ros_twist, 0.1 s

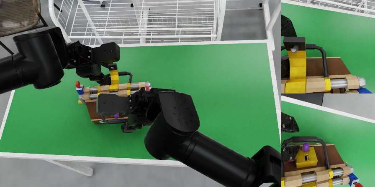R 401 6 148, 5 52 -85, 98 12 13, 25. L 570 72 139, 25 -23 -94, -97 -11 -23, 33. Camera 157 -198 915, 40 19 -90, 10 -98 -16

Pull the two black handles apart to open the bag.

right_twist: {linear: {x: 0.000, y: 0.000, z: 0.000}, angular: {x: -0.01, y: -0.02, z: -0.02}}
right_gripper: {position: 0.000}
left_twist: {linear: {x: 0.000, y: -0.001, z: -0.004}, angular: {x: 0.00, y: 0.00, z: 0.00}}
left_gripper: {position: 0.000}
